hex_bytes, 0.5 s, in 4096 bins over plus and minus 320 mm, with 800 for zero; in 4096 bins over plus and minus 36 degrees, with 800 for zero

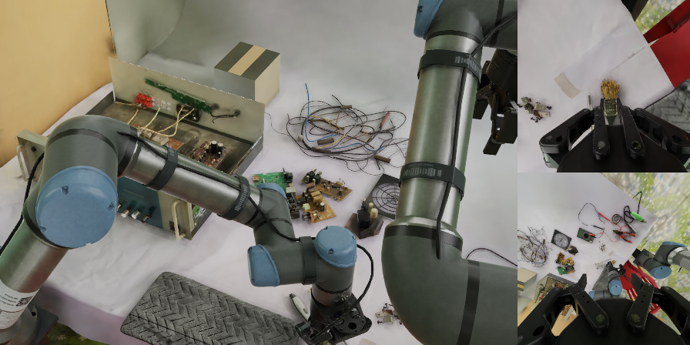R 370 794 956, -18 98 -1, 4 0 -100, 87. L 137 1292 890, 0 100 0, -91 0 -40, 26. Camera 1307, 0 68 74, 100 0 0

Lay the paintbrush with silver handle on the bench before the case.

80080080080080080001376091A6307F87FC63CFFD
